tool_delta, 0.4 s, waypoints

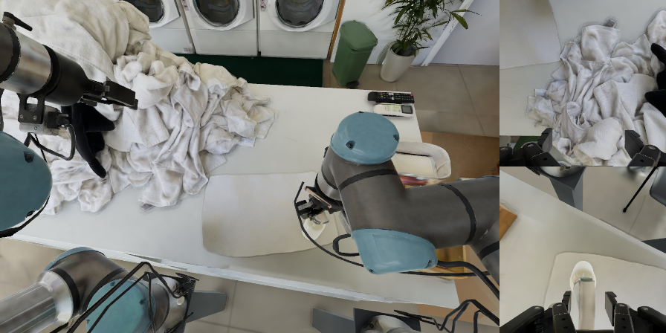R 132 562 176, 0 100 0, -96 0 -30, 46. L -308 349 354, 6 88 47, -99 -1 16, 88. Camera 767, -6 87 48, 100 7 0

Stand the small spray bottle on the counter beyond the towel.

R502499509500500500500
